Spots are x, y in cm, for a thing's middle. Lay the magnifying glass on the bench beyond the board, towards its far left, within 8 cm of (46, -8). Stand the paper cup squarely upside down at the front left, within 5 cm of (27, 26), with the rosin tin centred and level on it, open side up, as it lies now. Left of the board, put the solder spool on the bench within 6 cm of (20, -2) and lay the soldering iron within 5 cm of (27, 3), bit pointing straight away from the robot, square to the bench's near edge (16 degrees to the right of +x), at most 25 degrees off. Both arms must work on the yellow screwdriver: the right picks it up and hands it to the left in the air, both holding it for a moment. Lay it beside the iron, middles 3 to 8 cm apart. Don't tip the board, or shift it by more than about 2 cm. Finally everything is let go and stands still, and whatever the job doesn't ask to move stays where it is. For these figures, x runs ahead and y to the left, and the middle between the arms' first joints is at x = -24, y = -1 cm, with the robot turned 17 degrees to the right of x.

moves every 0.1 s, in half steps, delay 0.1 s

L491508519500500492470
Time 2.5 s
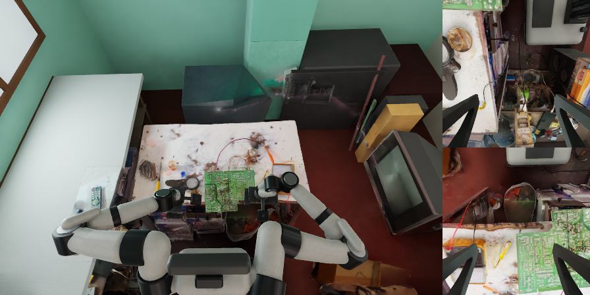C558 R532772350499600501400499502089e592715289 L444773345503600498499498400089e387685294

L482518543502500486470
L467528559502498486484
L467532559499500483500
L471526555501500484500e502508510
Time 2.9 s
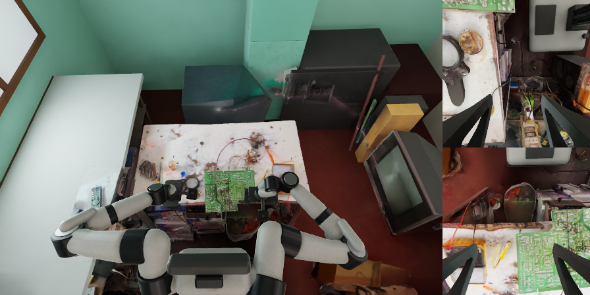C558 R532772350499600501400499502089e592715289 L442776353513599498497498400058e386687294

L468524555500498486500e503512514
L474522563501500484500
L477518566502500486500
L478528553498500487500
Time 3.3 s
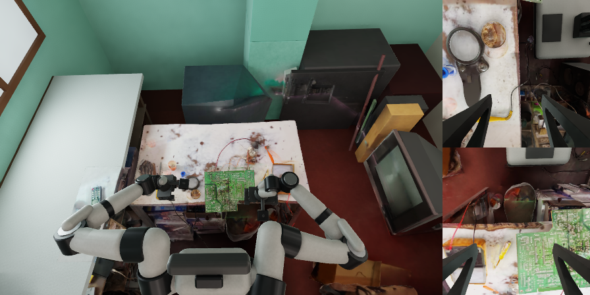C558 R532772350499600501400499502089e592715289 L435780365523597499497500400059e386690296

L479530554498502485500
L479524554500500486500
L478524553498500485500
L483526553498502485500
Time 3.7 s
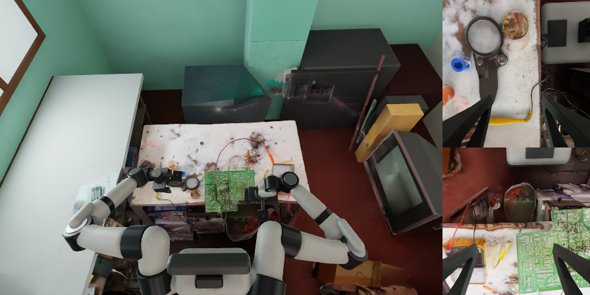C558 R532772350499600501400499502089e592715289 L430785376533594498496500400059e388697300

L482526549500500486500
L494518530500500492500
L495520523500500494500
L495520523500502494500
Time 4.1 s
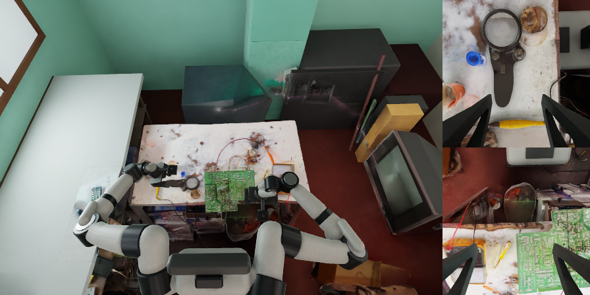C558 R532772350499600501400499502089e592715289 L426789384541591498496499400059e390704304

L492522523
L496520516500500497500
L500514514
L496510513500500497500
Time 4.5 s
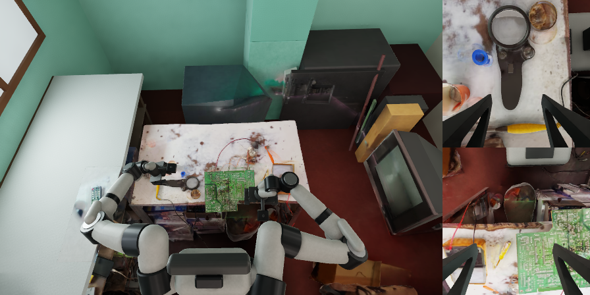C558 R532772350499600501400499502089e592715289 L426792388543590498495500400059e393709307

L495510512
L496510510500500497500
L500510508
L497510509
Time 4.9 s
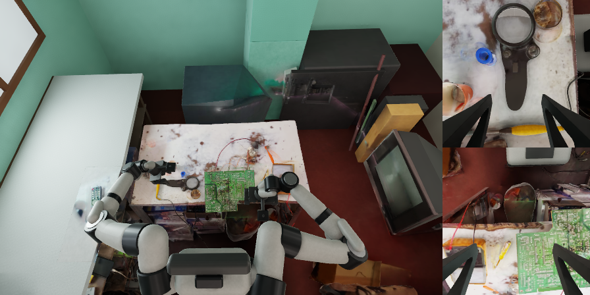C558 R532772350499600501400499502089e592715289 L425794390545589497495500400059e394711309

L497508509
L497504506
hold
hold
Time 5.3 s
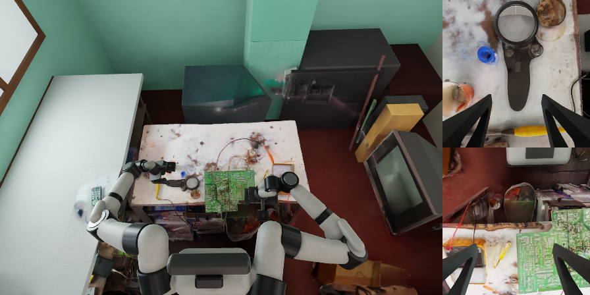C558 R532772350499600501400499502089e592715289 L425795391545589497495500400059e395712309

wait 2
L504522498
L510536495
L514542491500500497500
L508524497
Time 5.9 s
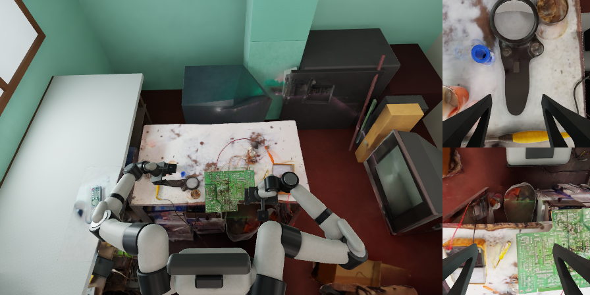C558 R532772350499600501400499502089e592715289 L426799390545589496494499400059e396714310

L503516503
L503514508
L506516508
L506518503
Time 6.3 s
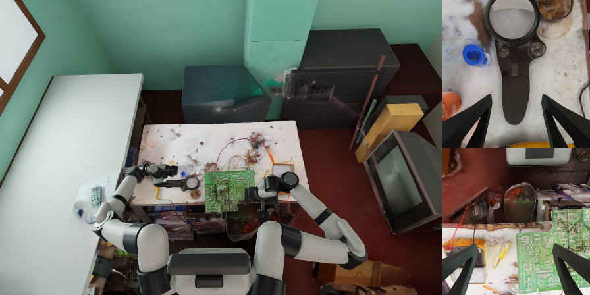C558 R532772350499600501400499502089e592715289 L426803389546589496494499400059e397717310

L503514503
L503510506
L503508506
L503508506
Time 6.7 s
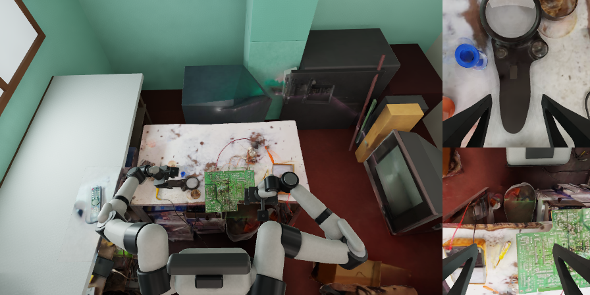C558 R532772350499600501400499502089e592715289 L427806389546589496494499400059e399719311

L502510504
L502506504
L502502504
L500500506
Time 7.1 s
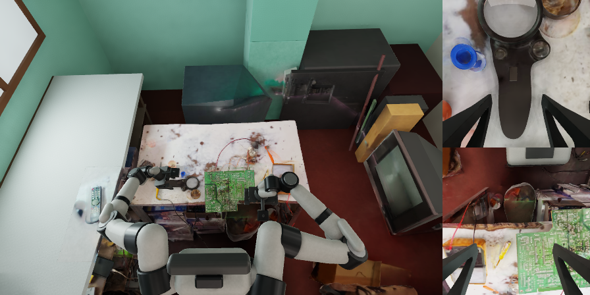C558 R532772350499600501400499502089e592715289 L428807389546589496494498400059e399720311

L500500506
L499498504
L499498504
hold
hold
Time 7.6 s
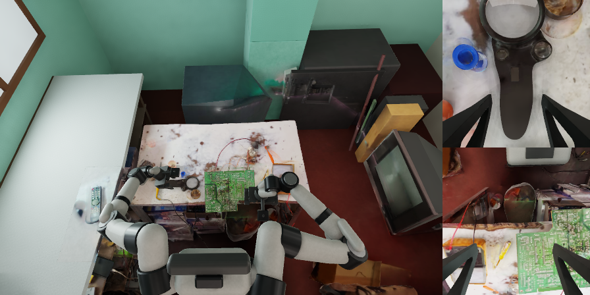C558 R532772350499600501400499502089e592715289 L428807389546589497494499400059e399720311

hold
L500500500500500500460
L500500500500500500460
L500500500500500500460
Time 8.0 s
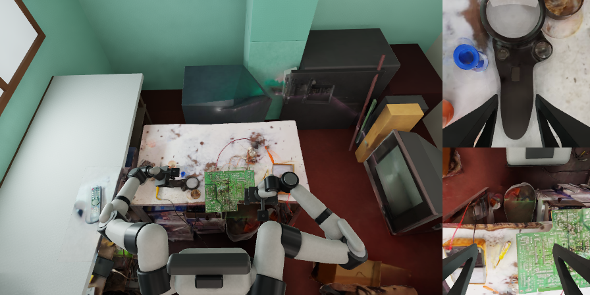C558 R532772350499600501400499502089e592715289 L428807390546589497495499400040e399720311

L500500500500500500463
L501500501500500500463
L500500500500500500463
L502488504
L503478506
L505462510
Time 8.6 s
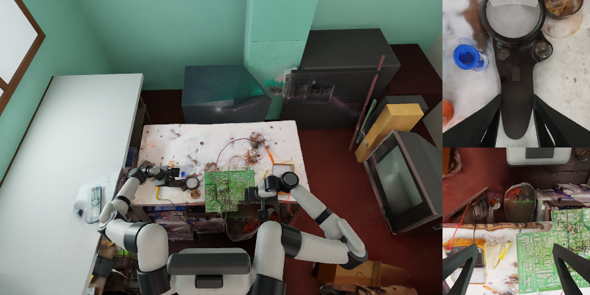C558 R532772350499600501400499502089e592715289 L428806390546589497495500400037e399719311

L506448517
L502464513
L499486504
L498500496
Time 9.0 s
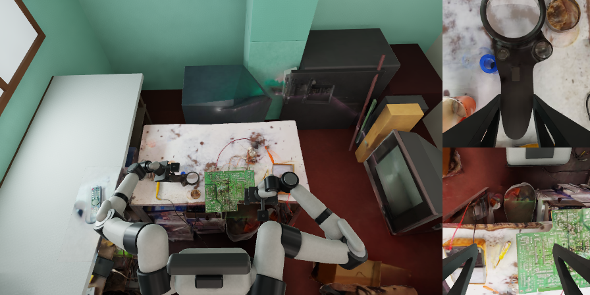C558 R532772350499600501400499502089e592715289 L429799393546589499495502400037e398716312

L500502494
L500502494
L498502496
hold
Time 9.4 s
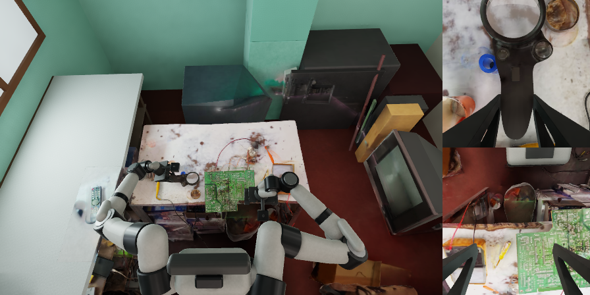C558 R532772350499600501400499502089e592715289 L429800393546589498495501400037e398716311

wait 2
L503478503500492500490
L504456504500482500490
L505424515504472501490
L502400527506464503490
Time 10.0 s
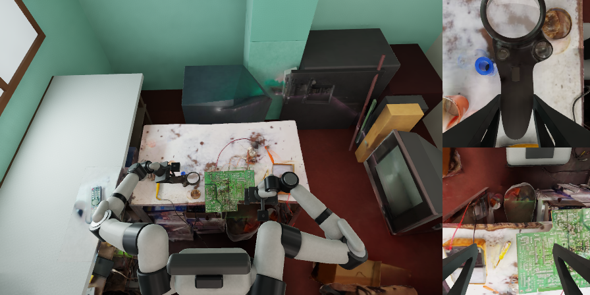C558 R532772350499600501400499502089e592715289 L430796391547589499504497400037e396713310

L510410536506464503490
L518434542506464503490
L534476548504464501490
L549500556503466500490
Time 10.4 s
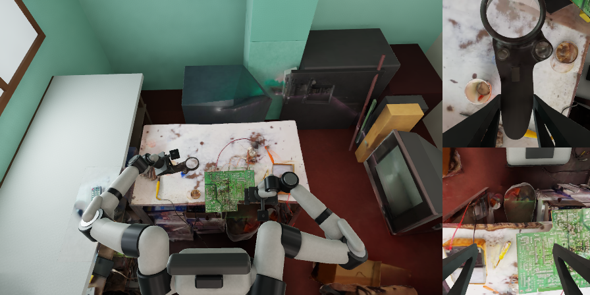C558 R532772350499600501400499502089e592715289 L431781397543589513532499405037e393705309

L545502545503480497490
L540502548504482498490
L533508561504472501490
L540510557504476498490
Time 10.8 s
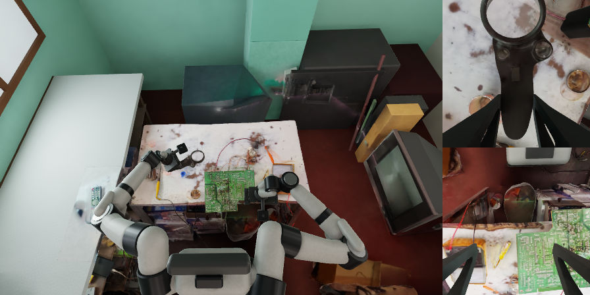C558 R532772350499600501400499502089e592715289 L439784405540590520548498413037e400710315

L551512556506478497490
L543520559504472501490
L537524548501476501490
L539536537501476499490
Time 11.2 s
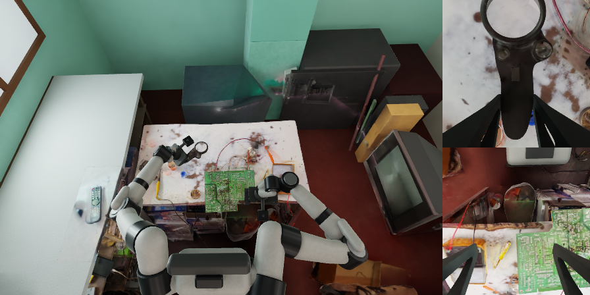C558 R532772350499600501400499502089e592715289 L447788416535589528564499423037e411716322

L528544537503470500490
L521544525501476501490
L519542509500484500490
L506534508503486500490
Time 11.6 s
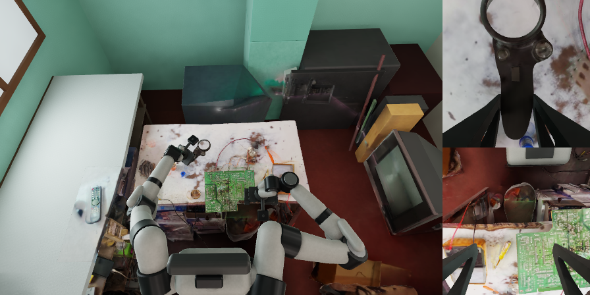C558 R532772350499600501400499502089e592715289 L452796421531589533576498435037e421722327

L499532507504486501490
L499530504501490501490
L502522504501492501490
L502510510504494501490
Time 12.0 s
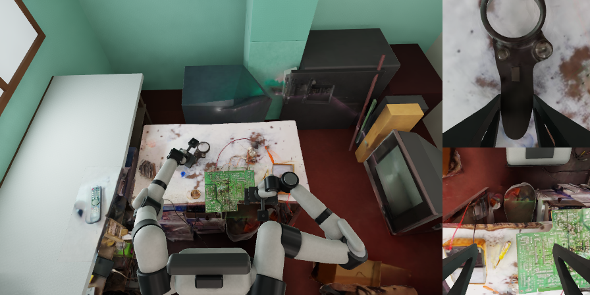C558 R532772350499600501400499502089e592715289 L451803421527590535581498442037e425726327

L499508510504494501490
L502508510
L499510507504496501490
L499508507
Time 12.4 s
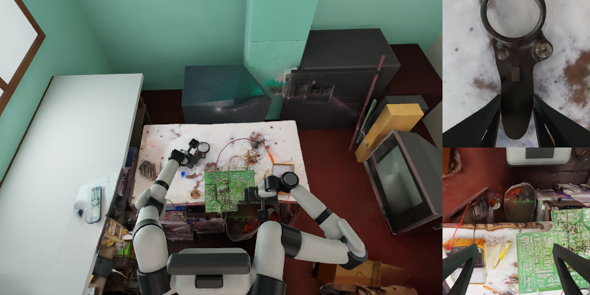C558 R532772350499600501400499502089e592715289 L452805422526589536583498444037e427727327

L499508507503496500490
L500504508
L500500508
L499500507
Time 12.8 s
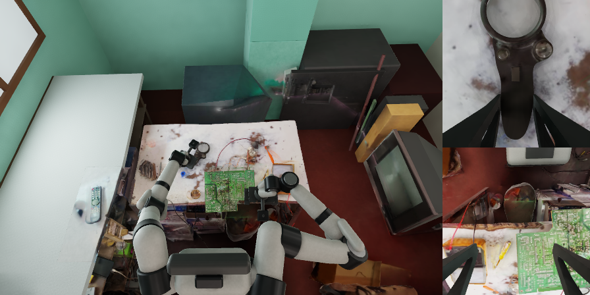C558 R532772350499600501400499502089e592715289 L452807422526589537584498446037e428727327

L497500506
L496498504
L496498504
L499500504
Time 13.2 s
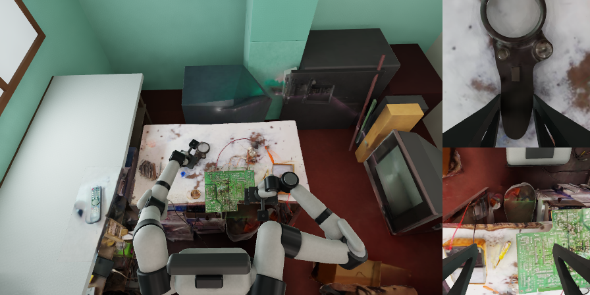C558 R532772350499600501400499502089e592715289 L452807422526589537584498446037e428727327

hold
hold
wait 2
L499498501500498500533
L499498501500498500533
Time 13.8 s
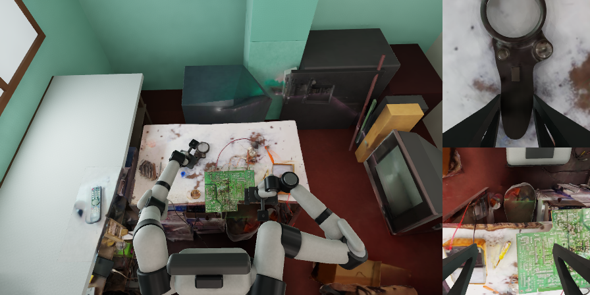C558 R532772350499600501400499502089e592715289 L452807423525589538584499446040e429728327

L501500499500500500530
L501500499500500500509
L498504496
hold
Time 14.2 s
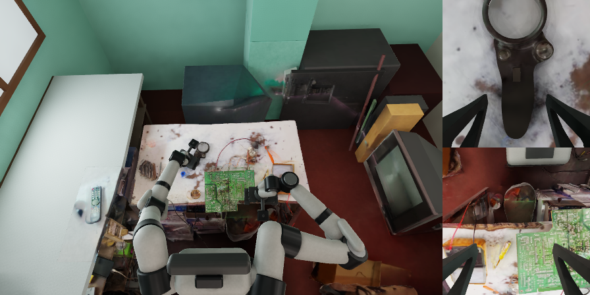C558 R532772350499600501400499502089e592715289 L452807423525589538584500446069e428728327

hold
L496480496506502497500
L493458493511504491500
L454454479515504490500
L421460467518504489500
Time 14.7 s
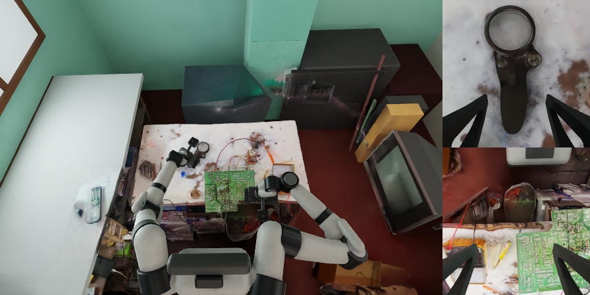C558 R532772350499600501400499502089e592715289 L452799423531584544583498444069e421729323

L408478464517504491500
L414484469514504491500
L437484474510504493500
L448480479511504491500
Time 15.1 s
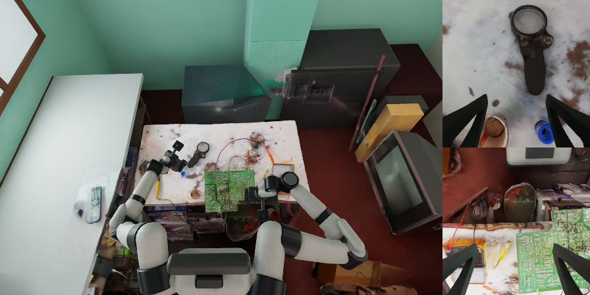C558 R532772350499600501400499502089e592715289 L437794417537577552581500442069e404730311

L457482482510504490500
L455490480507504493500
L463492484505504494500
L481492491504502496500
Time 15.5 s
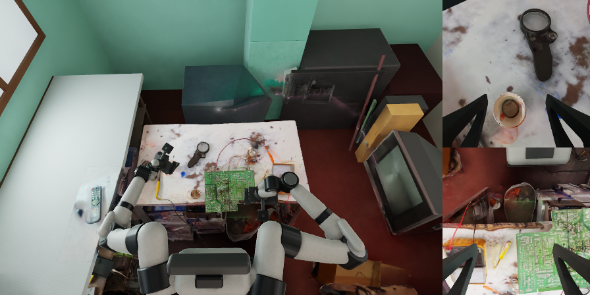C558 R532772350499600501400499502089e592715289 L428790414542571557580500440069e398729304

L486500495504502496500
L489506498505504494500
L486510495504502496500
L483510495
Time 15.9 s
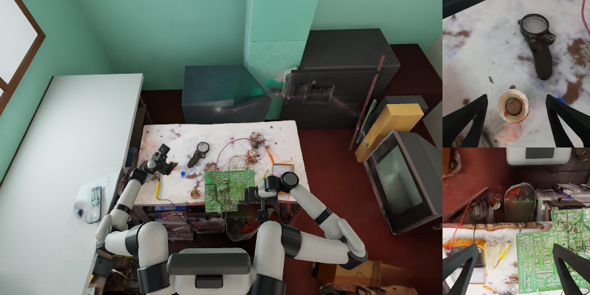C558 R532772350499600501400499502089e592715289 L426789414546567559579500439069e396730301

L487508496501502499500
L489504500
L486506498503502497500
L487506499
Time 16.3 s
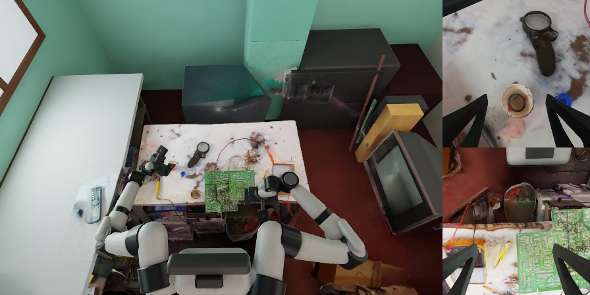C558 R532772350499600501400499502089e592715289 L424791413547565560579500438069e396730301

L489508498
L494504497
hold
hold
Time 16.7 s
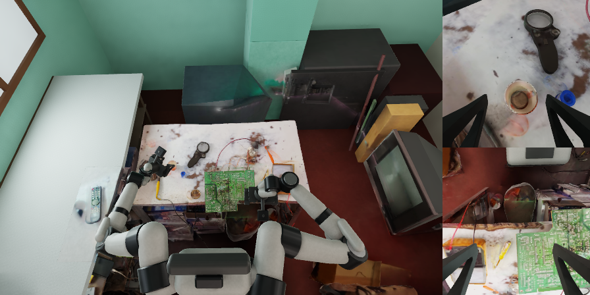C558 R532772350499600501400499502089e592715289 L422792413548565560579499438069e396730300

hold
hold
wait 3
L506518500
L511532500
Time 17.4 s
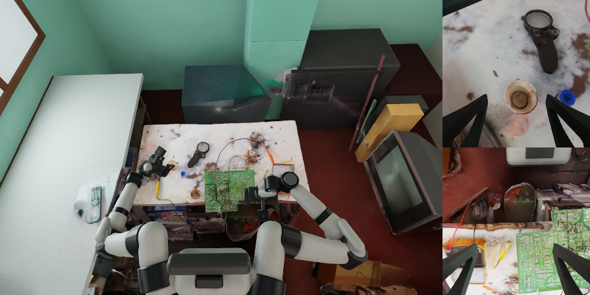C558 R532772350499600501400499502089e592715289 L422792413548564560578500438069e396731300

L515536498501500499500
L517530502
L511528502
L510522504
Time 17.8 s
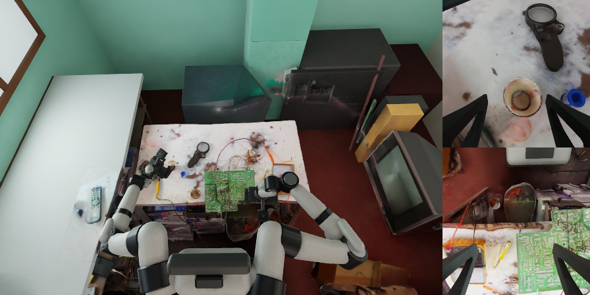C558 R532772350499600501400499502089e592715289 L422798414547564561579501438069e399734301

L513516504
L513514504
L513510504
L512508505
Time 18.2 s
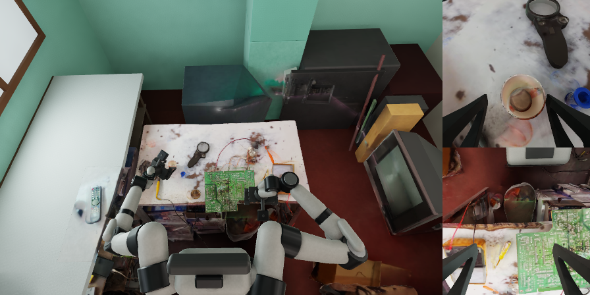C558 R532772350499600501400499502089e592715289 L423801414547564561579500439069e400735302

L510506507
L510506507
L509504505
L509500505
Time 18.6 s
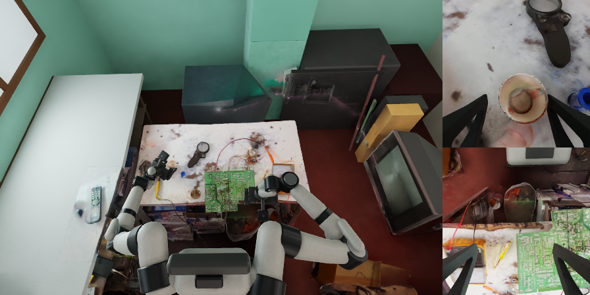C558 R532772350499600501400499502089e592715289 L424803414547564561579500439069e402736303

L507496504
L507496504
L507496504
L507496504
L506496503
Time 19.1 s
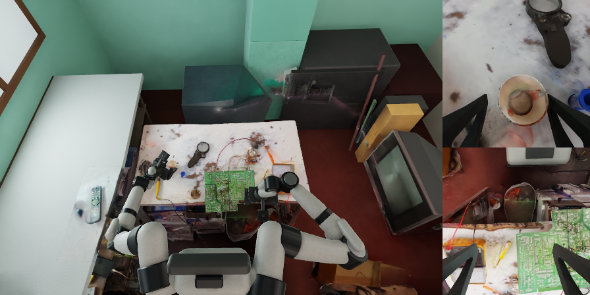C558 R532772350499600501400499502089e592715289 L424803415547564561579500438069e402736303

hold
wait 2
L500500500500500500495
L501500499500500500495
L501500499500500500492
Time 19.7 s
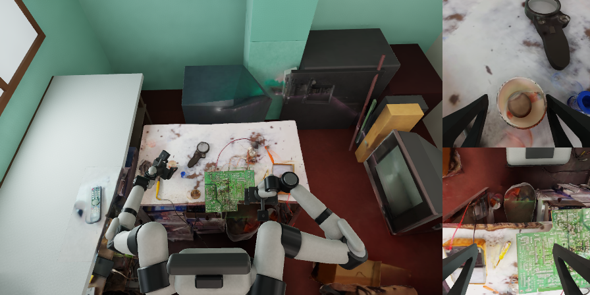C558 R532772350499600501400499502089e592715289 L425803415548564561579500438066e402736303

L499502499499500499492
L499502499500500500492
L499498501500500500492
L499498501500500500492
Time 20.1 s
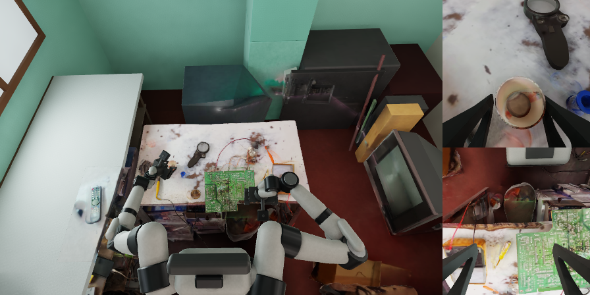C558 R532772350499600501400499502089e592715289 L425803415548564560578500438053e402736303

L499500501500500500492
L499500501500500500492
L500500500500500500492
L500500500500500500495
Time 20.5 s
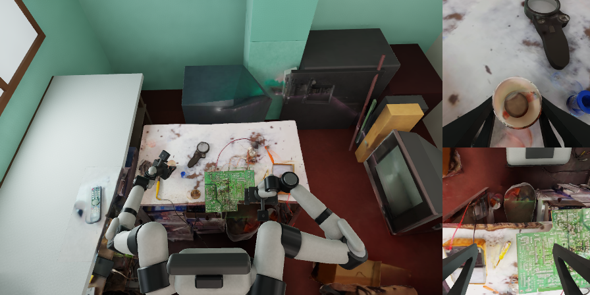C558 R532772350499600501400499502089e592715289 L425803415548564560578500438047e402736304

L500500500500500500495
L500488500497500503506
L500478500495502506500
L500462500493504510500
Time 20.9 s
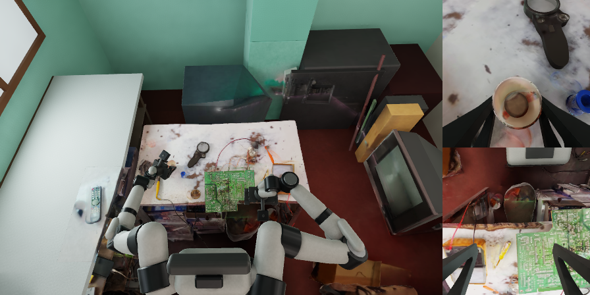C558 R532772350499600501400499502089e592715289 L425803414547565559578500437047e402735304

L497452503493504513500
L496468502496502507500
L496488502
L496506496
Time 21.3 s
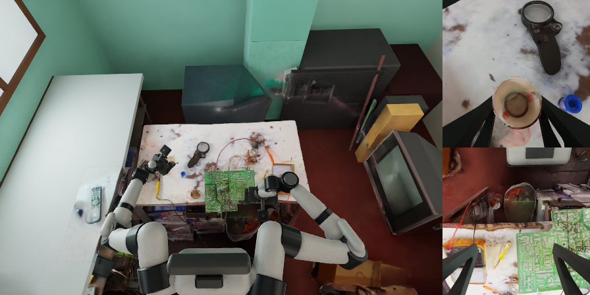C558 R532772350499600501400499502089e592715289 L425795416545569556576503435047e399730305

L497508494
L500506494
L498506496
L497508494
L500506497
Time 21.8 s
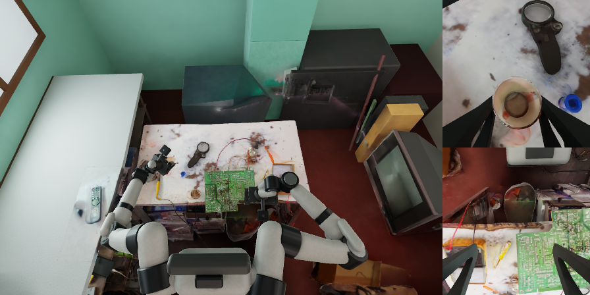C558 R532772350499600501400499502089e592715289 L425795415545569556576502435047e399730305

L500504497
hold
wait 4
L503500476495502509500
L507500452489506515500
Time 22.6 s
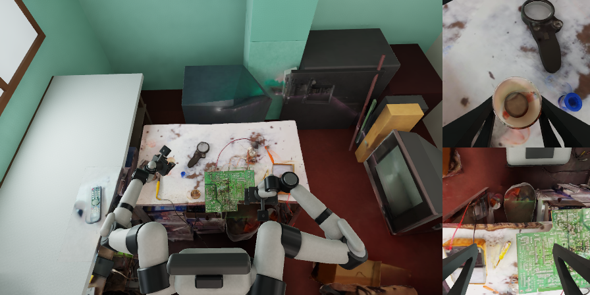C558 R532772350499600501400499502089e592715289 L425796414544571555576502435047e398730304

L508496445485510522500
L498496449481510529500
L500488465480512530500
L500474486484512532500
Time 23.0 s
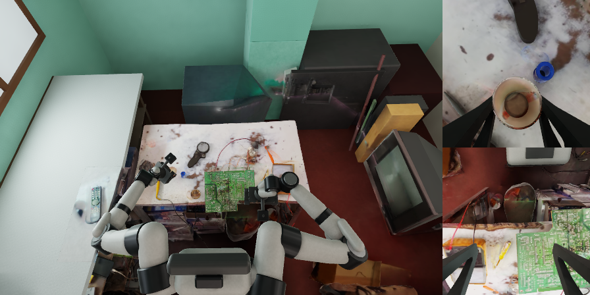C558 R532772350499600501400499502089e592715289 L427799401535584541572504430047e394724302

L501472490484514532500
L508478486481514529500
L511480485480514528500
L508478488483514527500
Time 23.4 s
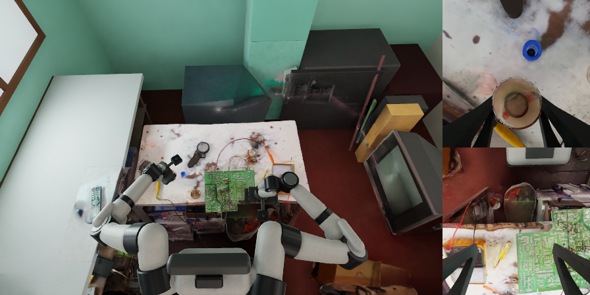C558 R532772350499600501400499502089e592715289 L426797395517596524564508423047e396717308

L504478487481514529500
L505480486481514529500
L510478490481512529500
L510476490481512529500
